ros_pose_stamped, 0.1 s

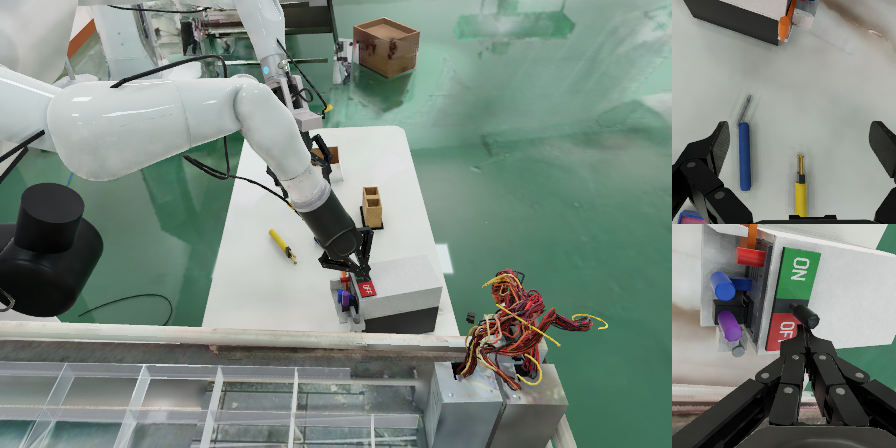R 632 -123 176, 41 12 -90, 80 43 42, 0. L 501 70 228, 27 -50 -82, -82 -57 8, 100. Camera 623 -801 876, -5 77 -64, 100 6 -1
right_pose: {position: {x: 0.6322, y: -0.1225, z: 0.1758}, orientation: {x: 0.510, y: 0.832, z: 0.161, w: 0.147}}
right_gripper: {position: 0.0000}
left_pose: {position: {x: 0.5006, y: 0.0696, z: 0.2278}, orientation: {x: 0.850, y: -0.433, z: 0.247, w: 0.170}}
left_gripper: {position: 0.0997}

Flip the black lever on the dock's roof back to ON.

right_pose: {position: {x: 0.6300, y: -0.1171, z: 0.1748}, orientation: {x: 0.507, y: 0.834, z: 0.160, w: 0.147}}
left_pose: {position: {x: 0.5006, y: 0.0697, z: 0.2277}, orientation: {x: 0.850, y: -0.433, z: 0.247, w: 0.170}}
left_gripper: {position: 0.1000}
